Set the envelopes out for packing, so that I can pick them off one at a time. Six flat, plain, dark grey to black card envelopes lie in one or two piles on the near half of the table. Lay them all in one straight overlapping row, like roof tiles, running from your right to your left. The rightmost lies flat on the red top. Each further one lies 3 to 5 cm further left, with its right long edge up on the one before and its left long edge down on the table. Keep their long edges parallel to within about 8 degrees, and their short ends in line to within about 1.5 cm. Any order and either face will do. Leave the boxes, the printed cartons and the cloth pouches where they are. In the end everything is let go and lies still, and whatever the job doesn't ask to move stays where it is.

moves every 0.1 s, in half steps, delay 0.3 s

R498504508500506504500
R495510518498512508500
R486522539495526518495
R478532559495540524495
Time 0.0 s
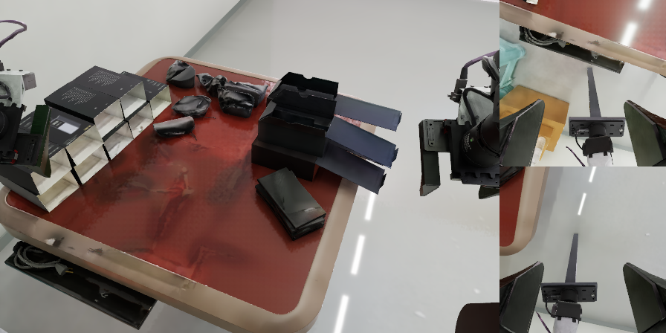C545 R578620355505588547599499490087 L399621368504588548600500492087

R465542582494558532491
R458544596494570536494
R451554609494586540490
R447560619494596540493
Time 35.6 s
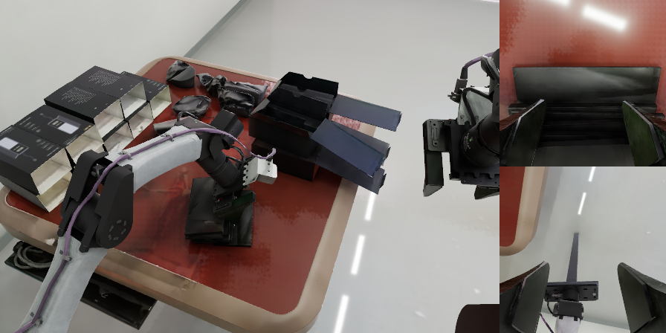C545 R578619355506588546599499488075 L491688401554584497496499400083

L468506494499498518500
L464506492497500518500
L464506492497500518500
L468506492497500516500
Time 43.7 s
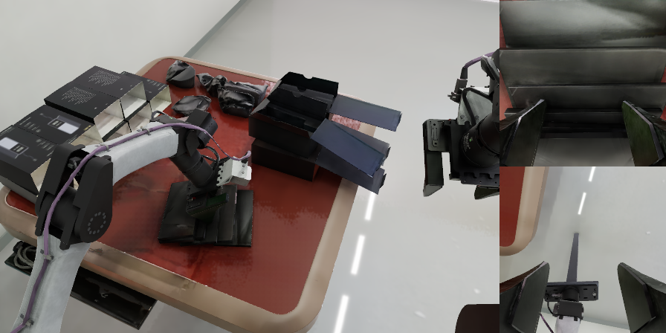C545 R578619355506588546599499488075 L475689402548588497495499400083

L482500495499498510500
L486498495498498508500
L490498495498500506500
L494496498
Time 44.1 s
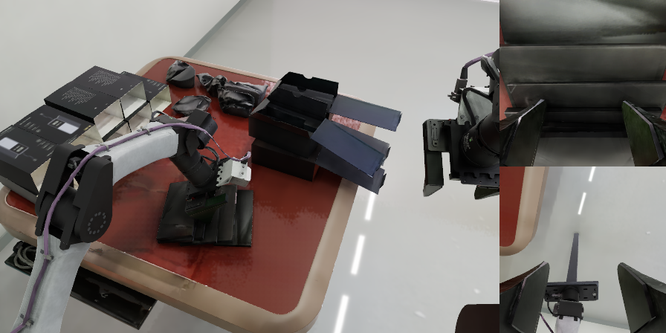C545 R578619355506588546599499488075 L474689402546589497496499400083

L500494502
L502494506
L504494506
L504498506
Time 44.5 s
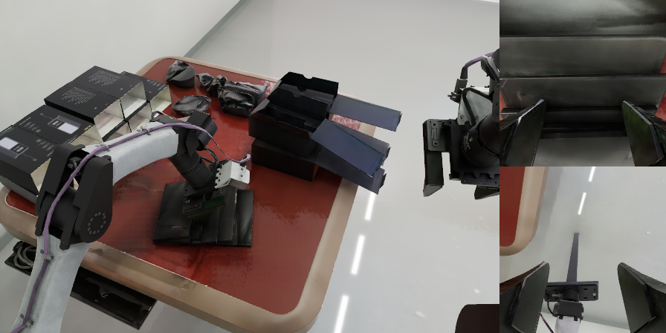C545 R578619355506588546599499488075 L472689400543590496496497400083

L502500504
hold
hold
L502504500
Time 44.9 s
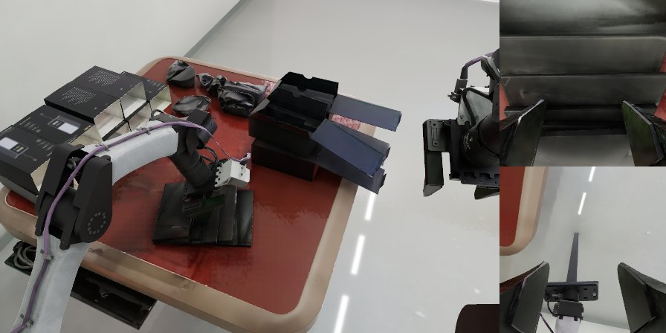C545 R578619355506588546599499488075 L472689401543590496496498400083

L504504498
L504504498
L502500502
L500498504
L500496504502500498500
L498496504
hold
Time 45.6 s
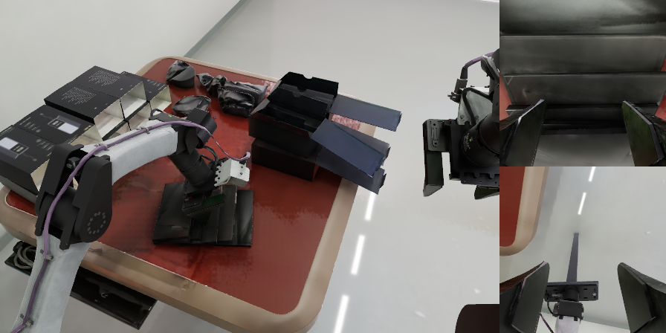C545 R578619355506588546599499488075 L472688401543590497496499400083

hold
hold
hold
L498500498
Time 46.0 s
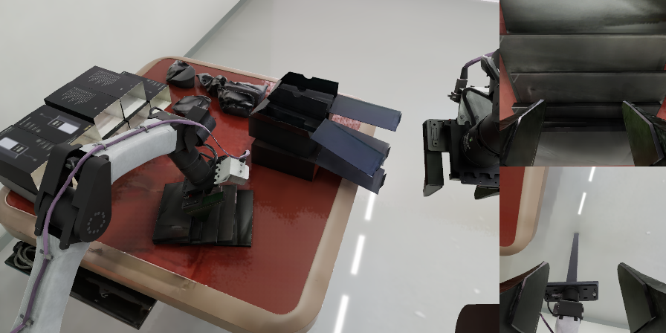C545 R578619355506588546599499488075 L472687402544590498496500400083

L496502498
L492502498498500502500
L490504497498500504500
L484504497498500506500
L482506497498500508500
L478508499499500510500
L474508500499500512500
L472510502501500512500
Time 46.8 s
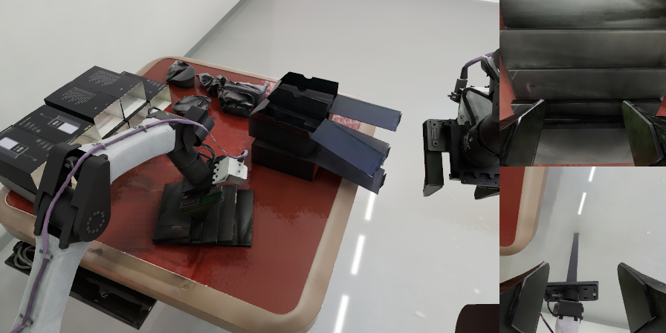C545 R578619355506588546599499488075 L471687402543590497496499400083

L472510504499500510500
L478510505500498508500
L478510503500500508500
L478512503499500510500
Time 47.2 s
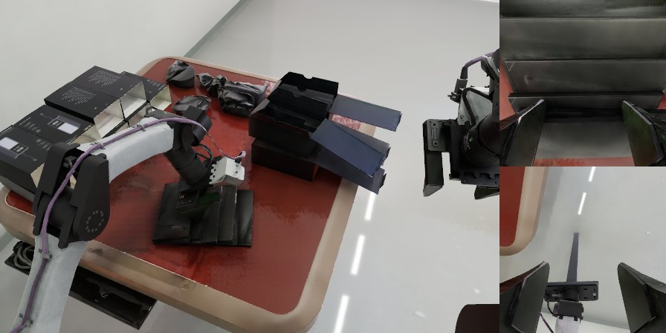C545 R578619355506588546599499488075 L468688403541591497496499400083

L482512501500500508500
L482512501500500508500
L480512501500500508500
L482512501500500508500
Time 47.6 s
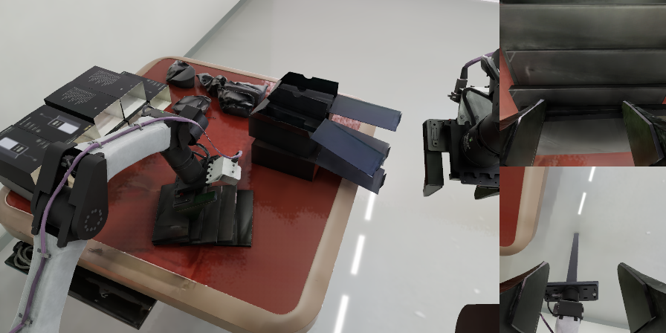C545 R578619355506588546599499488075 L466688403539592498496499400083

L482512499498500508500
L486512497498500506500
L488512497498500506500
L490512497498500506500
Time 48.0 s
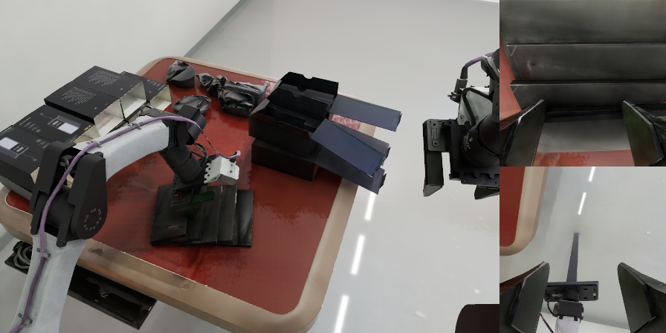C545 R578619355506588546599499488075 L465688404538592498496500400083

L490512497498500506500
L492510498
L494508498
L496504500
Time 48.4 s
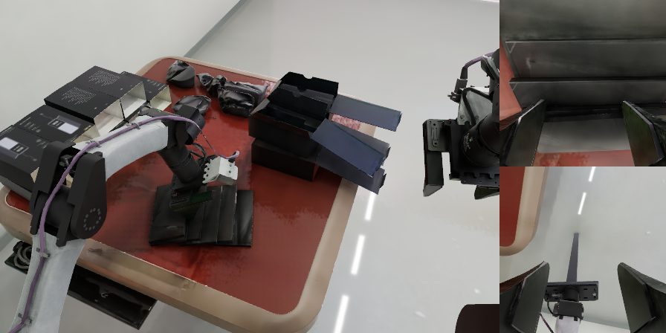C545 R578619355506588546599499488075 L464688404538593498496499400083

hold
hold
hold
hold
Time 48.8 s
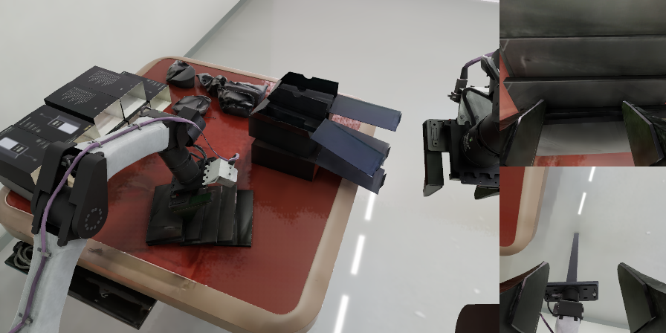C545 R578619355506588546599499488075 L463689404536593497496499400083

L502498500
L502496500
L502492500
L502488502
L502486502
L502488502
L502494500
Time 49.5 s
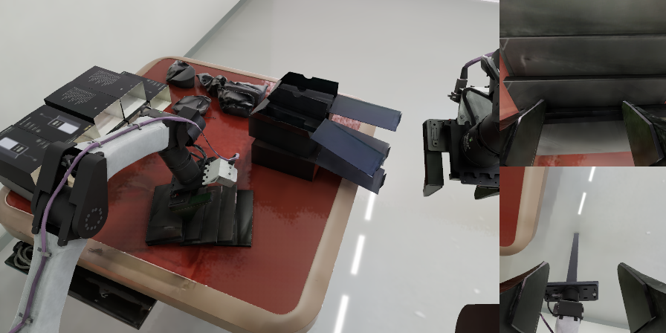C545 R578619355506588546599499488075 L463689404536593497496498400083

hold
hold
hold
hold
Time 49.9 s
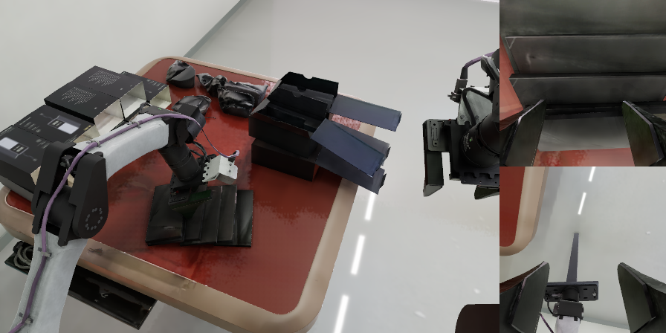C545 R578619355506588546599499488075 L463687404536593497496499400083

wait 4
L500500500
L498500500
L494500500500500502500
L490500499502500504500
L484502501502500508500
L480502501501500510500
L476504499501500512500
L474504500501500514500
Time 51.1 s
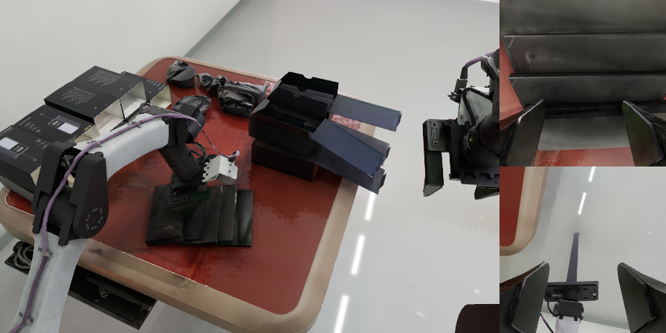C545 R578619355506588546599499488075 L463687404535594497496499400083

L472506500501500514500
L470506500501500514500
L470508500501500514500
L468510500499500514500
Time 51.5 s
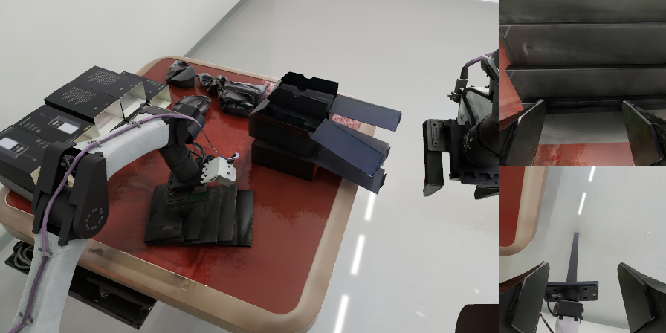C545 R578619355506588546599499488075 L460688404530595498496499400083

L474508496499500512500
L474510496497500512500
L476508497499500512500
L474510496499500512500
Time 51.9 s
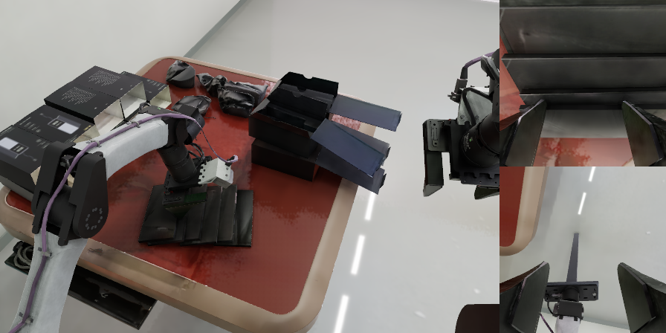C545 R578619355506588546599499488075 L457688405525597499496500400083

L476508499499500512500
L478508497497500510500
L480508495497500510500
L484506497498500506500
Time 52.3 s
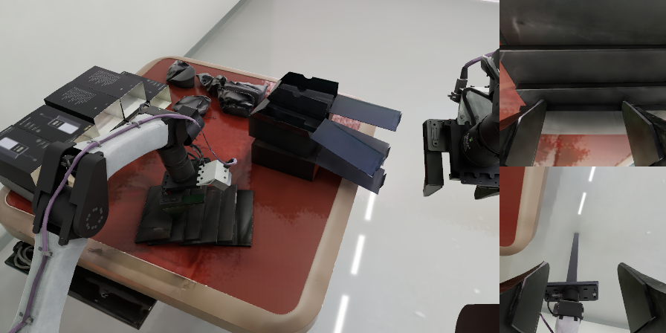C545 R578619355506588546599499488075 L455689405521598500496500400083

L488502497
L490502497
L492502498
L492502498
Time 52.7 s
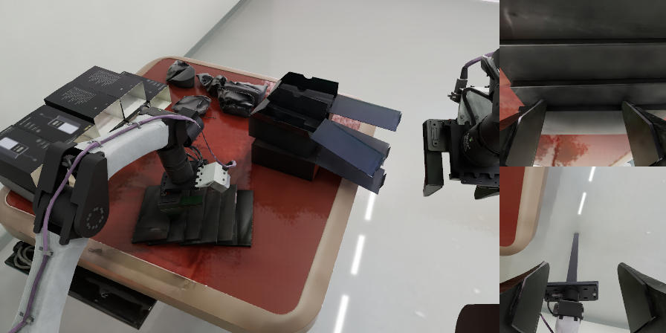C545 R578619355506588546599499488075 L453690405518598499497500400083

L492502498
L494502498
L496502498
hold
hold
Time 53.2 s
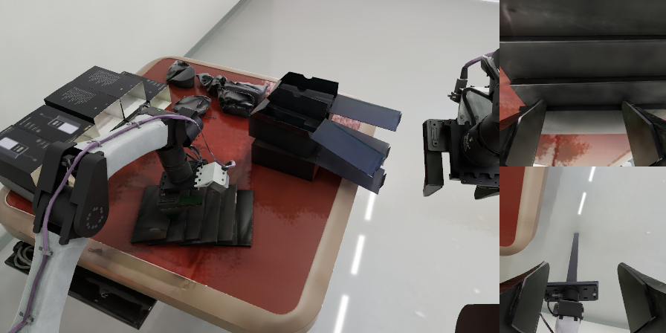C545 R578619355506588546599499488075 L452690405517599499496500400083

hold
L506476504506500498500
L513450511512500497500
L509402513514496495500
L505354514519494491500
L482318505521480489500
L453304485519466489500
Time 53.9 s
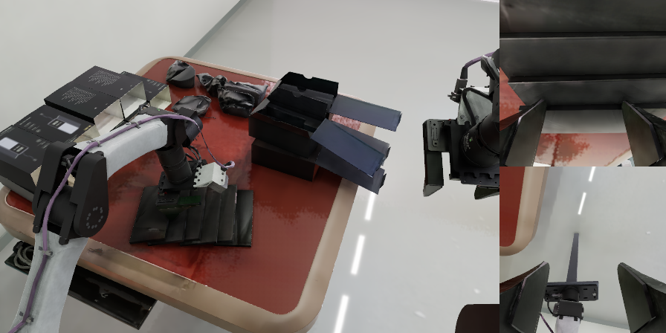C545 R578619355506588546599499488075 L452689405516599499496499400083

L416318467515446489500
L398336462513432487500
L385356447511418485500
L384370437511410485500
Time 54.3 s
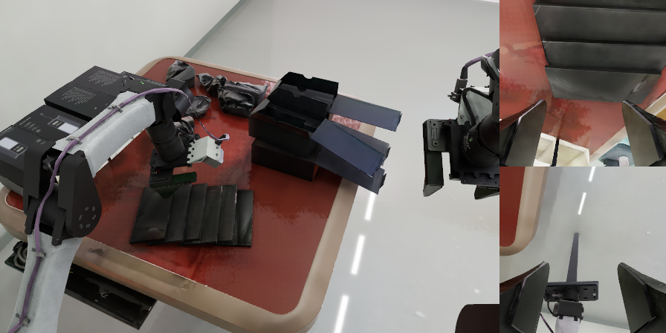C545 R578619355506588546599499488075 L449669407519598508504507400083

L387380419509404483500
L391380413513400479500
L402388404515398477500
L410396400517398477500
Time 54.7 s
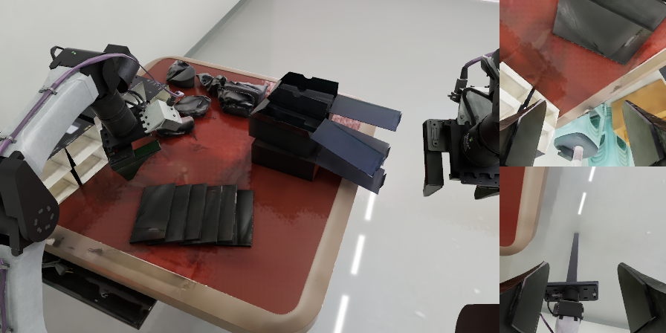C545 R578619355506588546599499488075 L429648401519596520542511410083

L428410401517404477500
L438420406520410475500
L455436417517420477505
L464446426517430479505
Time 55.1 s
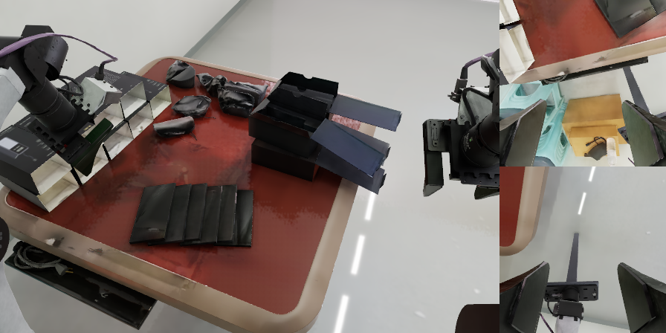C545 R578619355506588546599499488075 L410633386514593533580509441083

L481460445515446483500
L490468461515458487500
L499476480513474491500
L502480492512482495500
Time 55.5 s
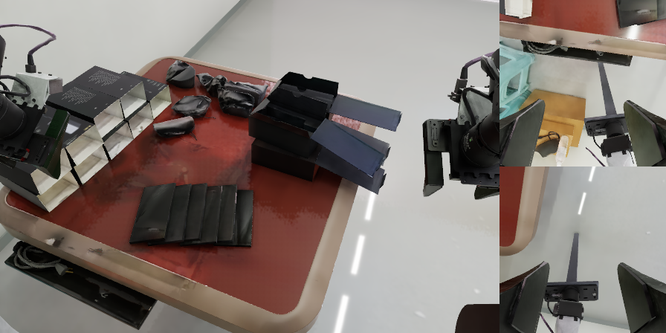C545 R578619355506588546599499488075 L401625372507591542597503476086

L502482498512488497500
L502482498512492499500
L502482498512492499500
L502482498512494499500
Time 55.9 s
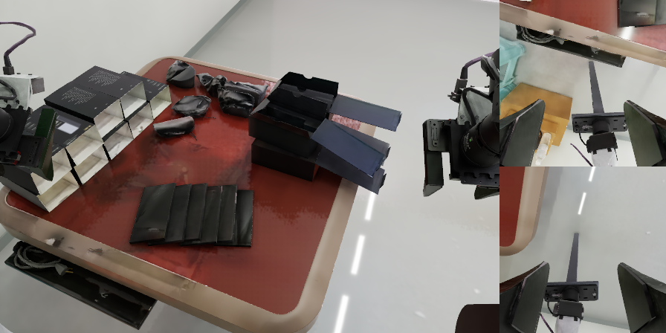C545 R578619355506588546599499488075 L400623369506590543599500487086

L502482500512494499500
L502484506512496499500
L501492510508498500500
L499498512
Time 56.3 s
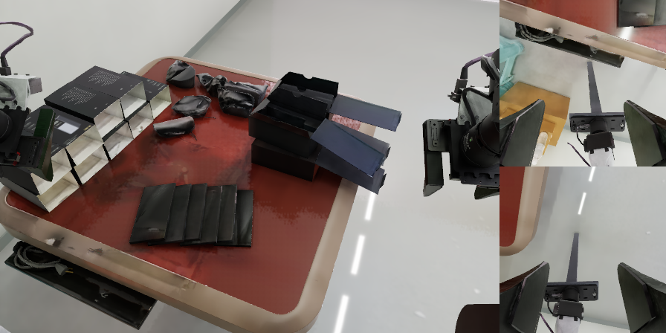C545 R578619355506588546599499488075 L400623368505590544599499489086

L499500512
L500500508
L500500506
L502502502
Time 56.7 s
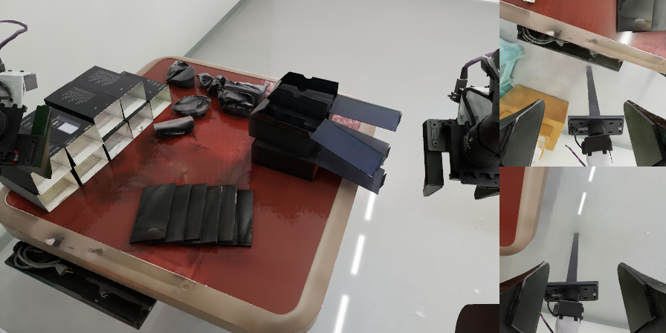C545 R578619355506588546599499488075 L400621368505588548600500491086

L502502502
hold
R501502510
R505506520502504500500
R509516547504506500500
R512522571506510500500
R516536601510514501495
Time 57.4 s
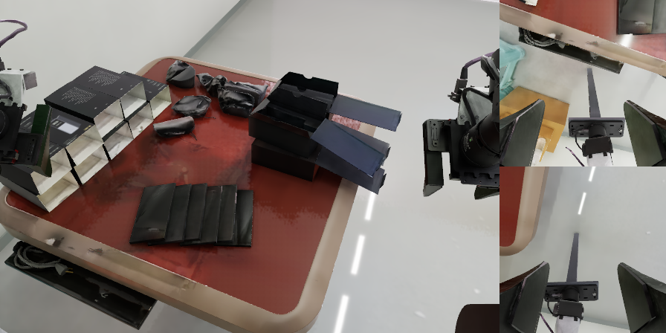C545 R578620355506589546599499488075 L400621368504587548600500491086

R517544619512518503495
R516554635516520503491
R515560645518522503494
R513568651520524503490
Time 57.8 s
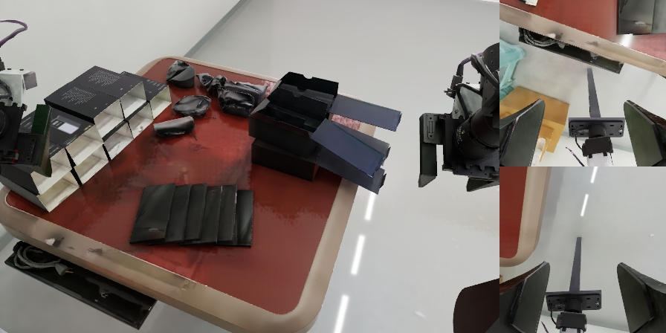C545 R579624364506588547599501485072 L400621368504587548600500491086

R509572655522526501493
R505576649522526503490
R503576644524526503494
R502574632524524503492
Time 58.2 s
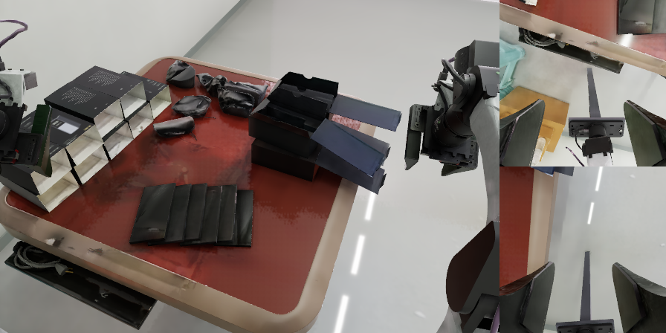C545 R581635384507586550597506476061 L400621369504588548600500491086

R498572624522524503495
R495564608520522503493
R494558594520520503500
R498538572518516501500
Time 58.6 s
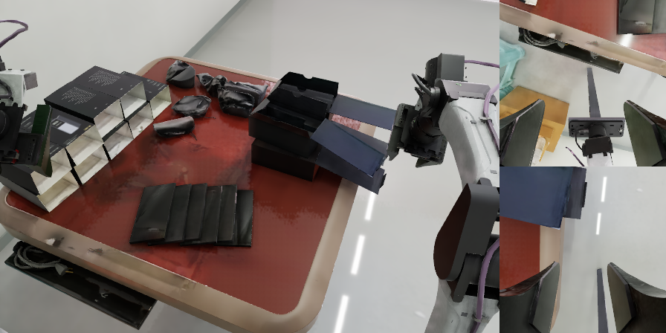C545 R580648404510583555594510467051 L400621369504588548600500491086

R501526556516514501500
R502516538510510499500
R500514526506508498500
R499512516504506498500
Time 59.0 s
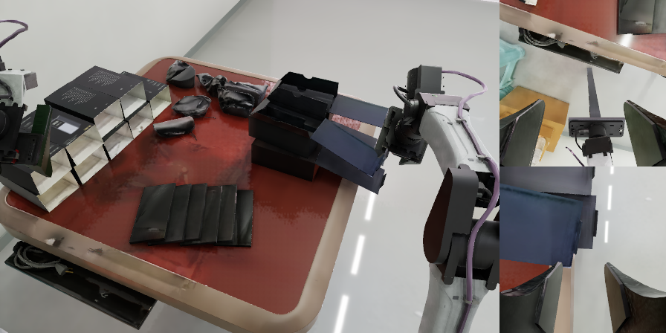C545 R579657415512580559591515462046 L400621369504588548600500491086

R499510514504504498500
R499510512
R499512510
R500510508
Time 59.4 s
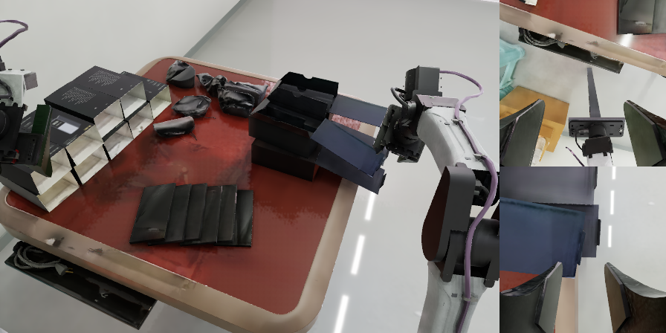C545 R579658418513578562590517460046 L400621369504588548600500491086

R502510504
R502508502
R502506500
hold
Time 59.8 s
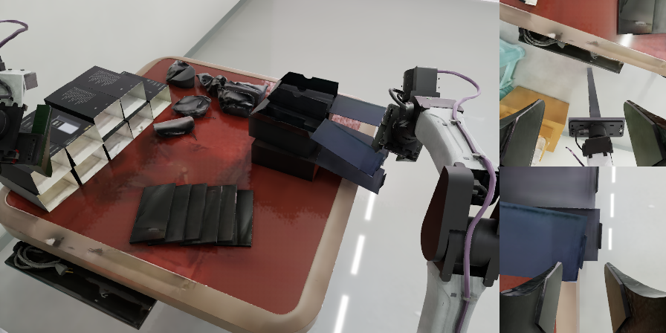C545 R579658419514577563590517459046 L400621369504588548600500491086

hold
hold
R500506498496500500500
R502510498
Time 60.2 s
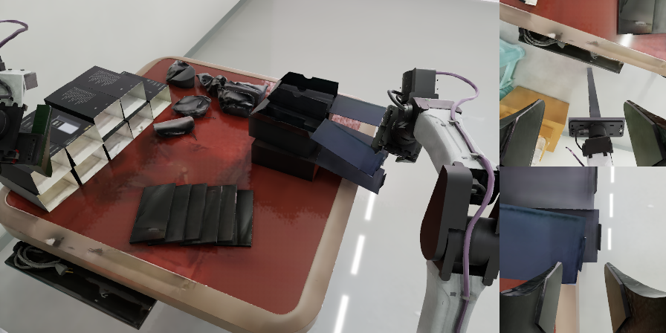C545 R579659419514577562590517459046 L400621369504588548600500491086

R504522498492500504500
R506524498490500505500
R504518498490500505500
R504508496492500507500
R502496496494498508500
R504492498496498508500
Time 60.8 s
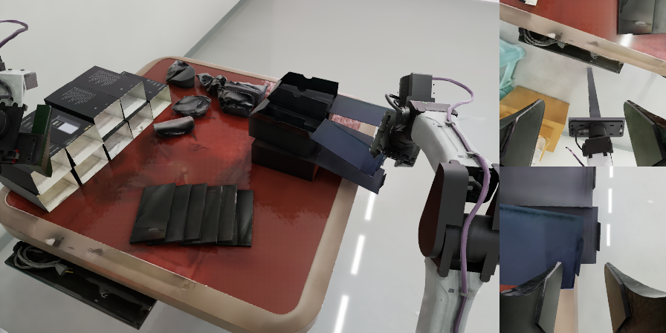C545 R579665420514579559589515458046 L400621369504588548600500491086

R506496496496498508500
R506502494493500510500
R506502492493500510500
R506496494495498510500
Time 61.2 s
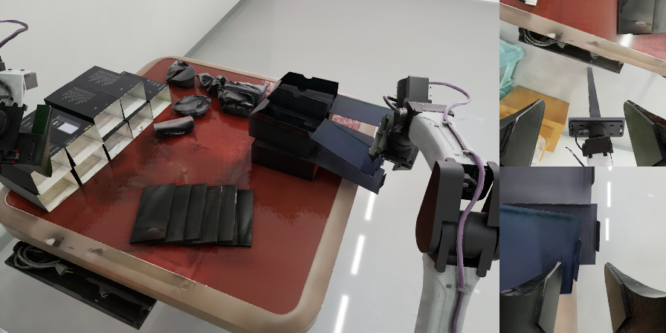C545 R579667420514581556589514457046 L400621369504588548600500491086

R504490494498498508500
R504484496498498508500
R504482496500498508500
R502484496500498508500
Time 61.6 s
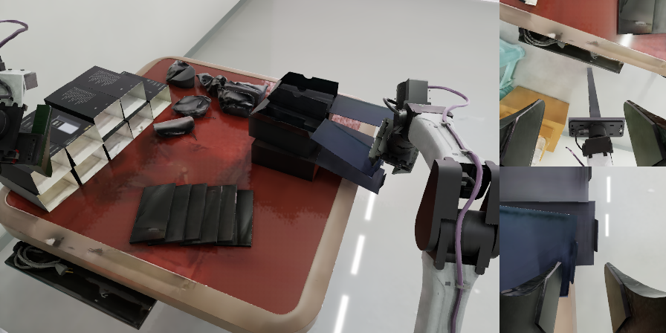C545 R580670419513583554589514457046 L400621369504588548600500491086

R502486496500498508500
R504486496
R500488498
R498496498
